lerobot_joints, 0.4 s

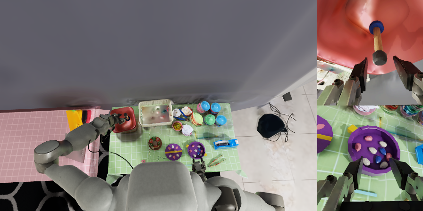R joints -84 37 -35 98 32 15 56, 197 -268 74, 75 -9 -66, 13 -95 28, 47. L joints 3 -36 75 -81 106 -16 1, 517 255 129, 46 -32 -83, 57 82 0, 41. Camera 69 -4 1486, 36 0 -93, -4 -100 -1
{"right_j1.pos": -83.5, "right_j2.pos": 37.3, "right_j3.pos": -35.0, "right_j4.pos": 97.5, "right_j5.pos": 32.2, "right_j6.pos": 14.7, "right_j7.pos": 56.0, "right_grip.pos": 47, "left_j1.pos": 2.6, "left_j2.pos": -35.8, "left_j3.pos": 75.2, "left_j4.pos": -80.7, "left_j5.pos": 105.8, "left_j6.pos": -15.6, "left_j7.pos": 0.5, "left_grip.pos": 41}

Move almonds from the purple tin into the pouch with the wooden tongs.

{"right_j1.pos": -85.8, "right_j2.pos": 40.5, "right_j3.pos": -33.3, "right_j4.pos": 95.7, "right_j5.pos": 33.6, "right_j6.pos": 20.4, "right_j7.pos": 60.5, "right_grip.pos": 47, "left_j1.pos": -1.9, "left_j2.pos": -29.3, "left_j3.pos": 74.2, "left_j4.pos": -89.9, "left_j5.pos": 105.3, "left_j6.pos": -20.5, "left_j7.pos": 1.3, "left_grip.pos": 41}
